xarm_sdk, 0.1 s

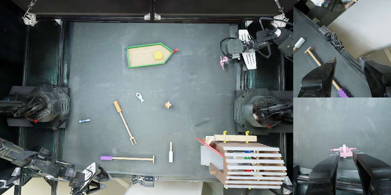R 216 -312 104, -10 41 -90, 98 19 -2, 20. L -300 167 106, -42 -72 -55, -71 64 -30, 42. Camera -6 -1 870, 7 2 -100, 2 -100 -2
right.set_servo_cartesian([216.3, -312.4, 103.5, -178.8, -25.2, 100.2])
right.set_gripper_position(276)
left.set_servo_cartesian([-300.2, 167.2, 105.9, -151.8, -51.2, -155.0])
left.set_gripper_position(575)

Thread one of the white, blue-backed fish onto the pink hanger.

right.set_servo_cartesian([207.2, -283.7, 123.0, -180.1, -25.3, 100.5])
right.set_gripper_position(6)
left.set_servo_cartesian([-308.5, 158.4, 119.9, -148.0, -49.0, -163.8])
left.set_gripper_position(581)
